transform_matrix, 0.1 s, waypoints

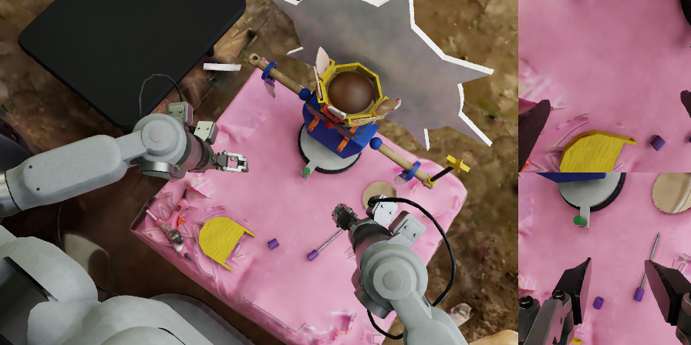R 421 -11 214, 29 34 -90, 10 -94 -32, 48. L 355 256 108, 25 -23 -94, 53 -78 33, 100. Camera 158 -1 1275, 20 16 -97, 64 -77 0
right matrix: 0.950 0.104 0.294 0.421 0.000 -0.942 0.335 -0.011 0.312 -0.318 -0.895 0.214; gripper: 0.048
left matrix: 0.808 0.535 0.247 0.355 0.585 -0.777 -0.233 0.256 0.067 0.333 -0.941 0.108; gripper: 0.100

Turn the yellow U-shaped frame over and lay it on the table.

right matrix: 0.949 0.108 0.297 0.422 0.001 -0.941 0.338 -0.011 0.316 -0.321 -0.893 0.214
left matrix: 0.823 0.516 0.236 0.332 0.564 -0.793 -0.232 0.242 0.068 0.324 -0.944 0.097
